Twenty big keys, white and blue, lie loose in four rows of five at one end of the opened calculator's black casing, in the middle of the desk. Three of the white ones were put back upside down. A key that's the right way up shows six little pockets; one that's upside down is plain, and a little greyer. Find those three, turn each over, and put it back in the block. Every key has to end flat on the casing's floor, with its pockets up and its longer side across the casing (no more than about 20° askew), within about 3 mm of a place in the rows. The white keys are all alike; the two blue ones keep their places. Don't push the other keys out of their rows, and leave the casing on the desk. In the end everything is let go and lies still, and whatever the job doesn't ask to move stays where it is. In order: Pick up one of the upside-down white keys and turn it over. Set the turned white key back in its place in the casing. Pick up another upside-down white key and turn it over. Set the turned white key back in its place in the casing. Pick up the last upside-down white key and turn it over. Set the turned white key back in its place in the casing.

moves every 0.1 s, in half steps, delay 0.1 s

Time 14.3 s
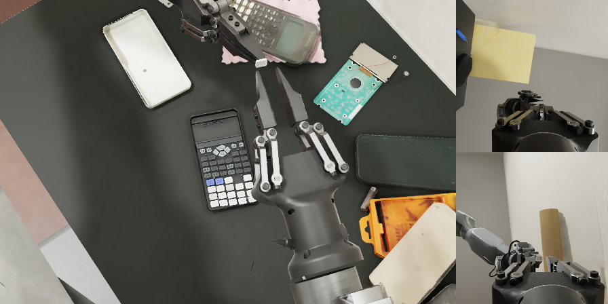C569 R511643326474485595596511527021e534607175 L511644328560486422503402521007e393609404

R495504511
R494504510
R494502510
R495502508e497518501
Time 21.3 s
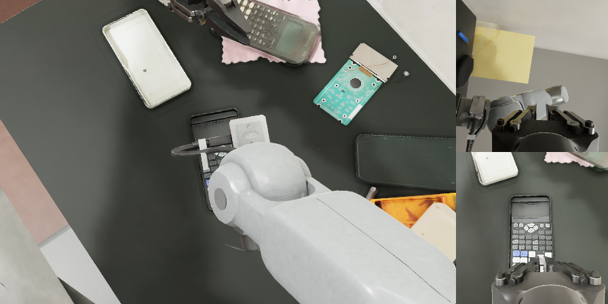C569 R506733327494594534598500519010e555609242 L507644335560486422504402521017e411585406

hold
hold
hold
hold
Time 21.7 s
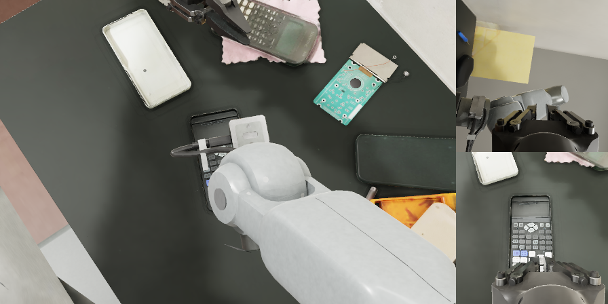C569 R506734327493594534598500519010e555609242 L507644335560486422503402521017e411584406

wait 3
R497502505498502499509
R496504509
R495502511e498480532
R497502508e500472533
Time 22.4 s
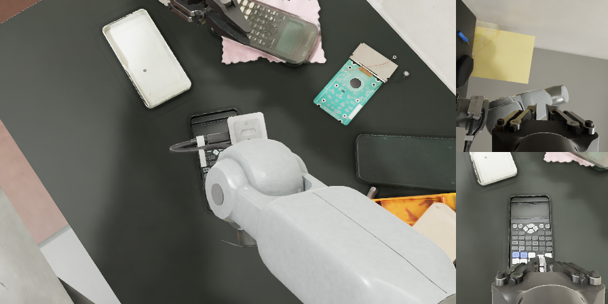C569 R505734328494594533599500517010e555608245 L507644335560486422503402521017e412584406

R502504504
R501506503
R500506500
R498504499e499482521
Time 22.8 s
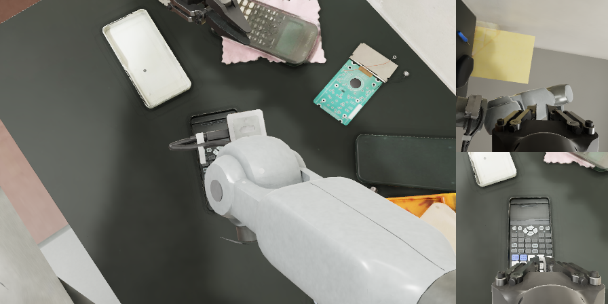C569 R505735329494594533598500518010e555606249 L507644335560486422503402521017e412584406

R498504499e498478525
R502502501
R502502501
hold
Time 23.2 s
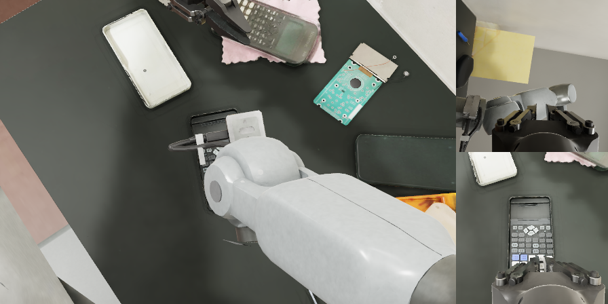C569 R505736329494594533598500518010e555604251 L507644335560486422503402521017e412584406

hold
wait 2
R498502499502500501514
R498502499500500500509
R499502497500500500505
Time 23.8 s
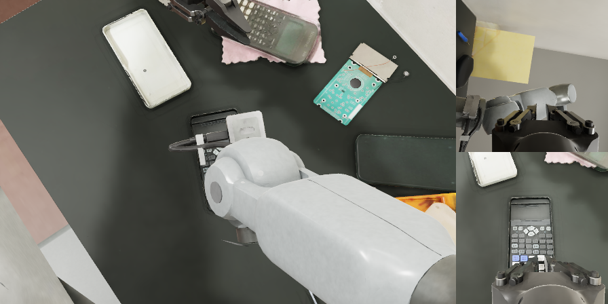C569 R505736329494594534598500518016e555604251 L507644335560486422503402521017e412584406

R500500500
hold
hold
R500496500
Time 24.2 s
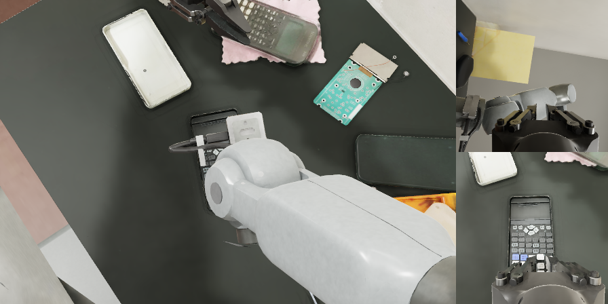C569 R505736329494594534598500518019e555604251 L507644335560486422503402521017e412584406

R500494500
R498492499
R498490499e501480510
R493490493e500480512
R490490489
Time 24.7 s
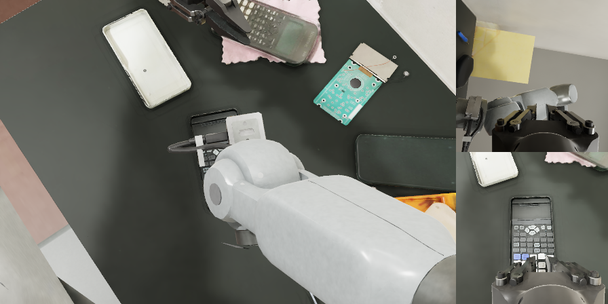C569 R505735329494594534598500518019e555602251 L507644335560486422503402521017e412584406

R490494489
R493500493
R495504492
R492508490
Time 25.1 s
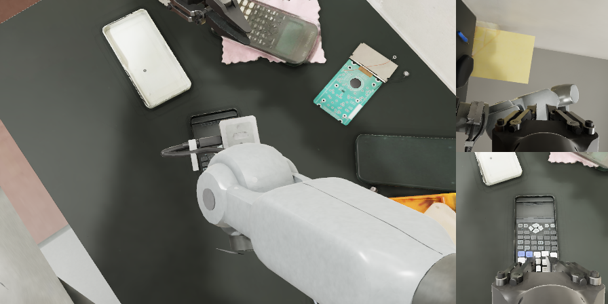C569 R503734327494594534598500518019e555601252 L507644335560486422503402521017e412584406

R494506491
R496506495500500500495e499496509
R498506499500500500495e498496511
R500506500498498499495
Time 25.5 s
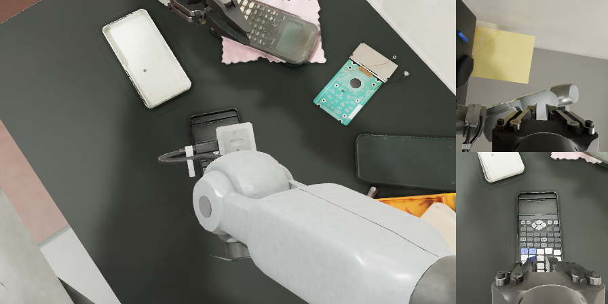C569 R502735326494594534598500518017e555602252 L507644335560486422503402521017e412584406

R502504501
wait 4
R500504500
R500504500
R500506500
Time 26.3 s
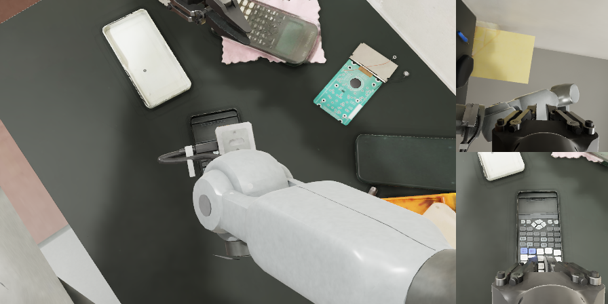C569 R502736326494594533598499519014e554602254 L507644335560486422503402521017e412584406

R498506499
R500506500
R499504502
R499504502
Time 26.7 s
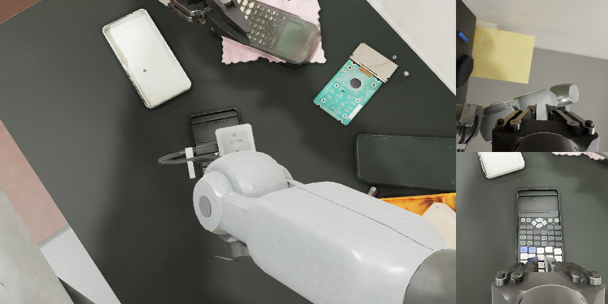C569 R502737325494594533598500519014e554602254 L507644335560486422503402521017e412584406

R499504502
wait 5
R500502500500500500495
R500502500500500500495
R500502500500500500495
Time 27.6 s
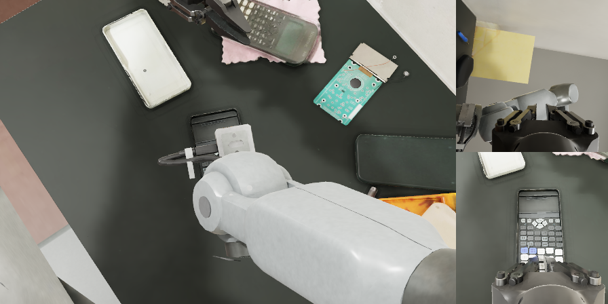C569 R502738326494594533598500519010e554603254 L507644335560486422503402521017e412584406

R503500499500500500495
R503500499500500500495
R503500499500502500495
R503498499500502500506
R503496499
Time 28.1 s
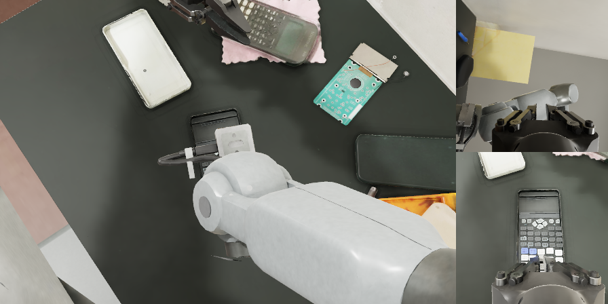C569 R502738326494594534598500519010e554603254 L507644335560486422503402521017e412584406

R500492500
R499490502 Le516490498
R498484503 Le518488497
R498480503
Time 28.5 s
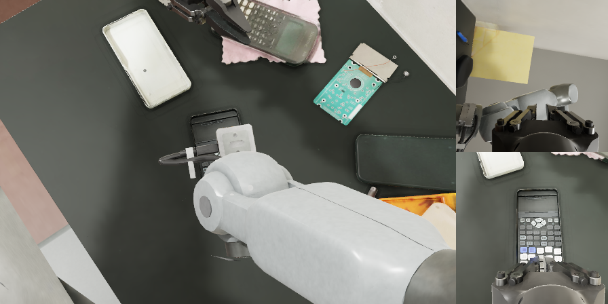C569 R502737325494594533598500518010e554602253 L507644335560485422503402521017e413584406

R498466506511500502500
R498454506518500505500
R503438499525500509500
R506428499531500511500
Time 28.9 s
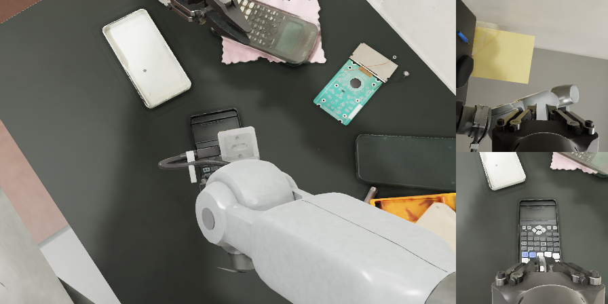C569 R502730327492591542598500519010e556599247 L507644335560486422503402521017e413583406

R508450495522502507500
R506450494519502507500 Le514492497
R503432502525500509500 Le514492497
R510442499522502507500
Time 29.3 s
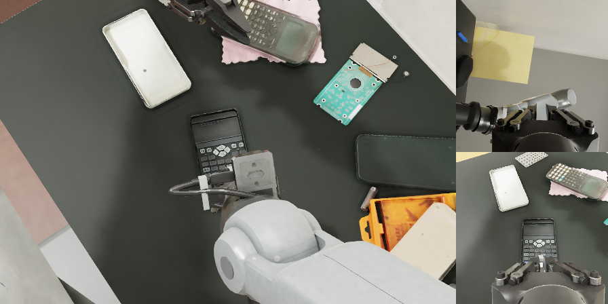C569 R502718327486581557598503520010e557595232 L507644335560485422503402521017e415582406

R510442499522502507500e493492419
R508430503528500508500
R511440502523502508500
R513442499522504507500
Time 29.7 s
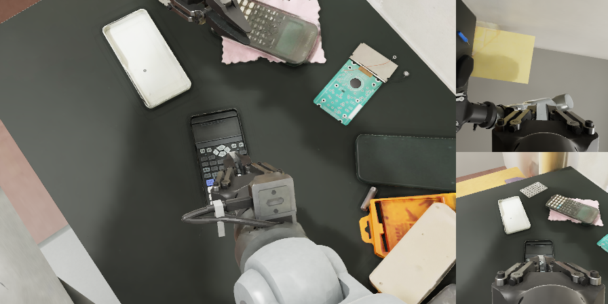C569 R503706328482569570598505521010e556593217 L507644335560486422503402521017e415582406

R509430501528502508500
R508442498522502507500
R513444499522502507500
R507428504528500508500
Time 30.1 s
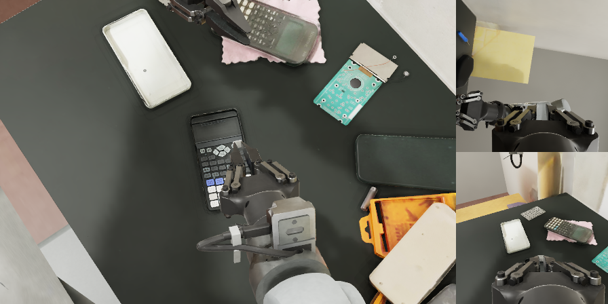C569 R504694328479556580597506521010e552592204 L507644335560486422503402521017e415582406

R512444500522502507500
R512442500522502507500
R511430502528502508500
R512444500523502505500
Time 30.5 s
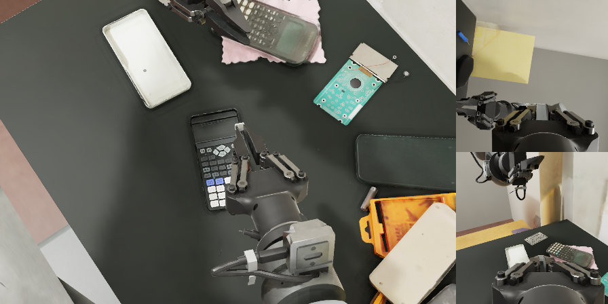C569 R505681328476539589597508523010e549592195 L507644335560486422503402521017e415582406

R512446500522502507500
R508430503528500508500
R511444502522500507500e482514469
R511444502522500507500e482516469
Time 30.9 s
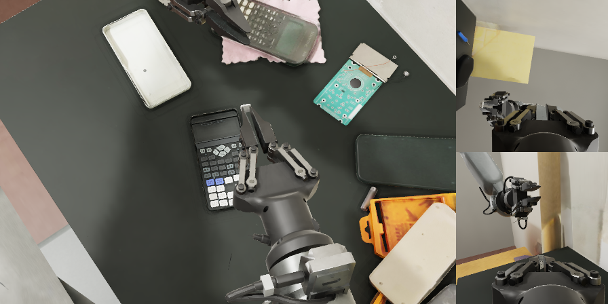C569 R507669328474522594597509524010e546593189 L507644335560486422503402521017e415582406

R512428503528502508500
R511444502523502505500
R509450501520502506500 L503504502
R506446502522500507500 L505508503
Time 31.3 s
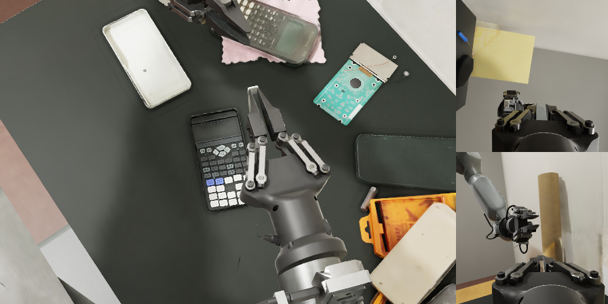C569 R508658328474505596596510525010e543596185 L507644335560485422503402521017e415582406

R506450502520500506500e490522486 L504512505
R505464503514500504500e489524484 L504508505
R506468502512502503500 L504504493
R504472500512500503500 L505500484
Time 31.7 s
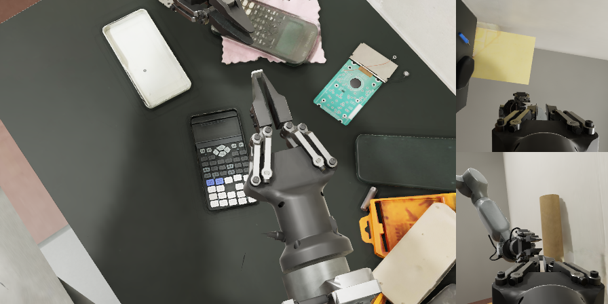C569 R509649329474493596596510527010e542599184 L508645335561486422503402521017e417582406

R502474501511500502500 L505498482
R502480504508500503500e493520493 L503498485
R500480504508500503500e490522489 L503500488
R504490500 L503500488
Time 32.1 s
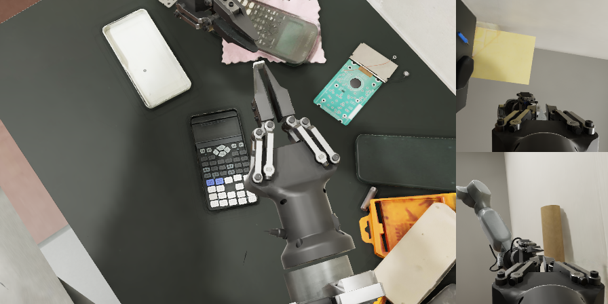C569 R509645329474486596596510528010e542601183 L509645333561486422503402520017e418582406

R500496500 L501498487
R502494501 L501498487
R502494501e490512489 L501498487
R501492503e490512489 L501498491
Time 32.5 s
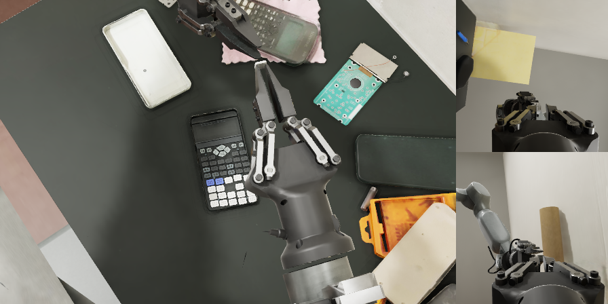C569 R510645329474485595596510527010e541602182 L510645331561486422503402520017e419582406

R502496501 L499500494
hold
hold
hold
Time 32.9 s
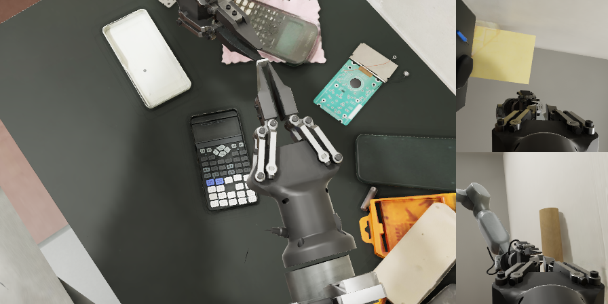C569 R510644329475485596596510527010e540603181 L510645330561486422503402520017e419582406

hold
hold
hold
hold
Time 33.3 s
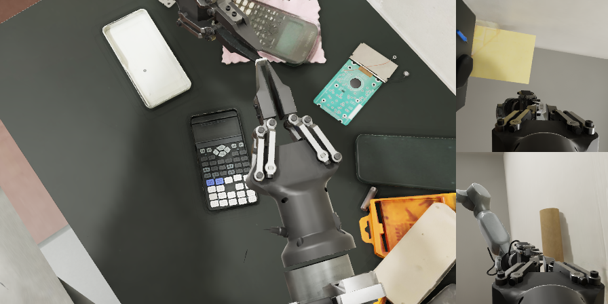C569 R510644329475485595596510527010e540604181 L510645330560486422503402521017e419583406

L500498496
L503498492
L502498489
L502498489
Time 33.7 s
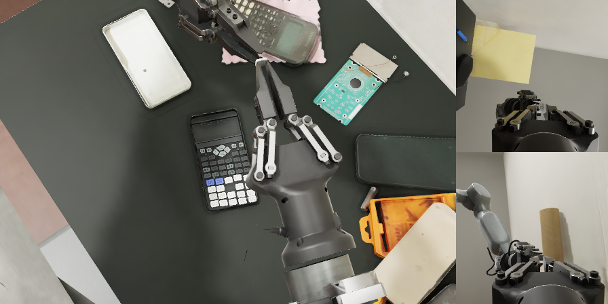C569 R510644329474485595596510527010e540604181 L510645329560486422503402521017e419583405

L503498492
L502498494
L500498496
hold
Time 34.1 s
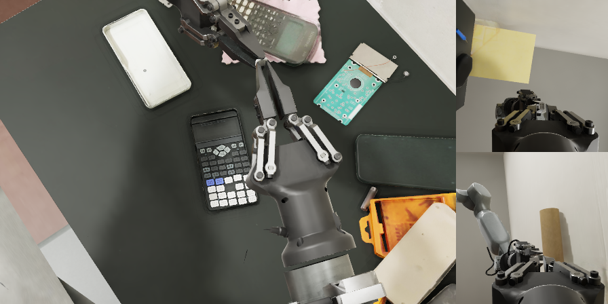C569 R510644329474485595596510527010e540604181 L510644328560486422503402521017e420583405

L501500498500500500495
L503500499500500500495
L502500501500500500493
L500500500500500500494
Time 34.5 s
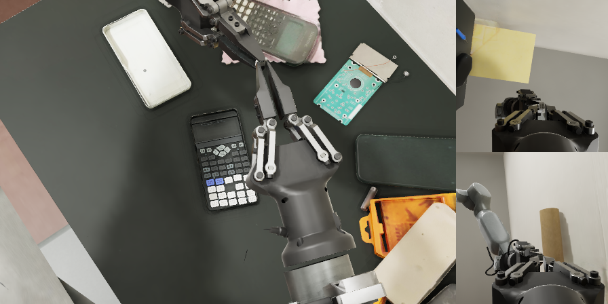C569 R510644329474485595596510527010e540604181 L510644327560486422503402521013e420583405

L500500500500500500495
L500500500500500500495
L500500500500500500495
L500500500500500500495
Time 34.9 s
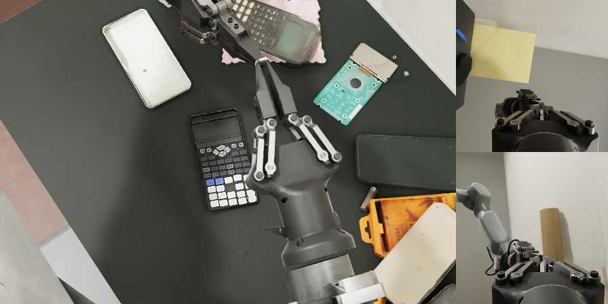C569 R510644329474485595596510527010e540604181 L510644327560485422503402521007e420583405

L500500500500500500495
L500500500500500500506
hold
hold
hold
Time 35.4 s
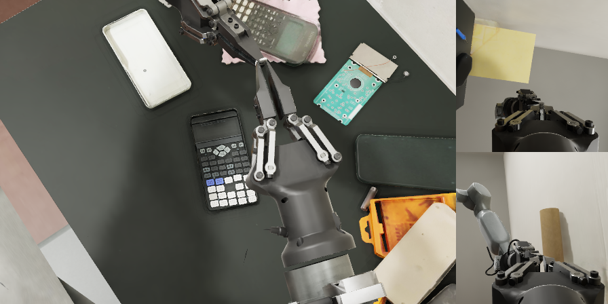C569 R510644329474485595596510527010e540604181 L510644327560485422503402521007e420583405

R500500500500500500514
R500500500500500500511
R500500500500500500507
hold
